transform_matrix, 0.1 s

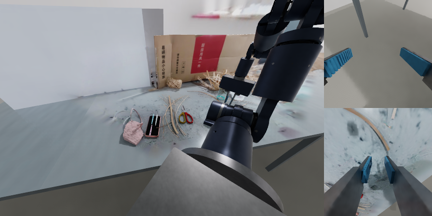R 101 -767 95, 0 -1 -100, -98 21 0, 25. L 583 422 -271, 75 1 -67, 1 -100 0, 92. Base. Head -55 38. Camera 113 -63 486, 48 -63 -61, -81 -59 -2
right matrix: -0.211 -0.977 -0.001 0.101 -0.977 0.211 -0.008 -0.767 0.008 -0.001 -1.000 0.095; gripper: 0.025
left matrix: 0.665 0.005 0.747 0.583 0.002 -1.000 0.006 0.422 0.747 -0.002 -0.665 -0.271; gripper: 0.092
base: 0.000 0.000 0.000
head: -0.958 0.663

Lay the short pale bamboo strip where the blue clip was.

right matrix: -0.294 -0.956 -0.006 0.066 -0.956 0.294 -0.004 -0.810 0.005 0.004 -1.000 0.095
left matrix: 0.666 0.005 0.746 0.583 0.002 -1.000 0.005 0.422 0.746 -0.002 -0.666 -0.271
head: -0.957 0.662
